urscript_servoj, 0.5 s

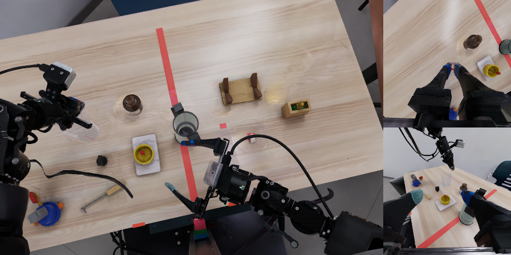R joints -8 35 -47 93 12 9 21, 207 32 172, 54 83 -13, 84 -54 0, 83. L joints -46 -42 49 53 -53 -34 45, 394 226 125, 36 -32 -88, -61 -79 4, 5. Camera 148 15 779, 21 -5 -98, -21 -98 1
servoj([-0.1332, 0.6067, -0.8160, 1.6310, 0.2073, 0.1510, 0.3598]) # right
rq_move(29) # right
servoj([-0.8003, -0.7310, 0.8625, 0.9246, -0.9335, -0.5892, 0.7906]) # left
rq_move(241) # left

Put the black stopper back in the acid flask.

rq_move(27) # right
servoj([-0.7976, -0.7358, 0.8632, 0.9303, -0.9375, -0.5830, 0.7901]) # left
rq_move(173) # left
